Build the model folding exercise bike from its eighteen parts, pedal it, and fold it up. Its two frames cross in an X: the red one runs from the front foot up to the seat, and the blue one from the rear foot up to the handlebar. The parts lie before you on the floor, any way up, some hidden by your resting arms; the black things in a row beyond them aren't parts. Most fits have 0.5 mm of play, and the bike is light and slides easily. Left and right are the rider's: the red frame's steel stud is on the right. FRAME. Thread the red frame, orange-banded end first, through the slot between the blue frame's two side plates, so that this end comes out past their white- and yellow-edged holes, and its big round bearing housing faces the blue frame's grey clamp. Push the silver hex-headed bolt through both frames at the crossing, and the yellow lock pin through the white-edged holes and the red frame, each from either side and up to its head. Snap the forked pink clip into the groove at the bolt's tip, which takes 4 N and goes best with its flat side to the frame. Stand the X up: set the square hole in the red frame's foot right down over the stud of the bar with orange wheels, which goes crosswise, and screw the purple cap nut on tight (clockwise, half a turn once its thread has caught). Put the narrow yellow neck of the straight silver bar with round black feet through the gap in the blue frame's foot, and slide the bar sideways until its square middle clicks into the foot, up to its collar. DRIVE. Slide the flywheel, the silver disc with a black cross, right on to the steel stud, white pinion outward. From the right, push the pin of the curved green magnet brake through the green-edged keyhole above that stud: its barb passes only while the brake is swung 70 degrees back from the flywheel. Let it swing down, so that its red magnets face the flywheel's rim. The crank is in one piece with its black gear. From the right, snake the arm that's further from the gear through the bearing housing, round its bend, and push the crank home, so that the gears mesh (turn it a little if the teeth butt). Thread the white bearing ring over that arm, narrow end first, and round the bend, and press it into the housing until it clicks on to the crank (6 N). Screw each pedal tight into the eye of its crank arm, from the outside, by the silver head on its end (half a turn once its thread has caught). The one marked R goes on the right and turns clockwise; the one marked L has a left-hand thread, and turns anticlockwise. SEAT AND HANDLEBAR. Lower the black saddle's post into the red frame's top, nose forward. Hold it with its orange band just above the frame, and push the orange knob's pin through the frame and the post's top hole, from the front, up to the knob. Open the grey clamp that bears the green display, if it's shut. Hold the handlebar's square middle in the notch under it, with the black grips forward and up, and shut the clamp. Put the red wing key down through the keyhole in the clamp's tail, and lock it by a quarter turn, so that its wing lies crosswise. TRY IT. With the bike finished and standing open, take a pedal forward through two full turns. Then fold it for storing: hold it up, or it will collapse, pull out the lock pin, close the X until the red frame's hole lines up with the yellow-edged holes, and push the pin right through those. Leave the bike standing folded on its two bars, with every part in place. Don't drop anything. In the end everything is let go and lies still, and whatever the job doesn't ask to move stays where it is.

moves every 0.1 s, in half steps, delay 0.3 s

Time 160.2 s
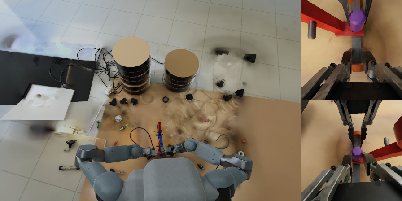C566 R516868293429570491488501599022e627758259 L510878292552586503505500400018e406752274

R499498498500536500490
R500498497500536500490
R500500497498536501490
R500500497498536501490
R499500498500536500490
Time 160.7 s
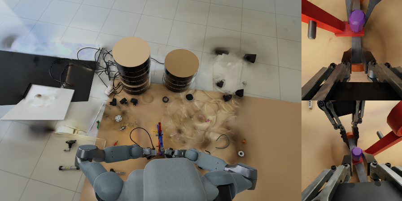C566 R516868294430570515521500598022e630758247 L510878292552586503505500400018e406752274

R499500498500536500490
R499500498499536498490e480516440
R498500497499520498514e484510459
R499500496498506501514
R499500498498500501511
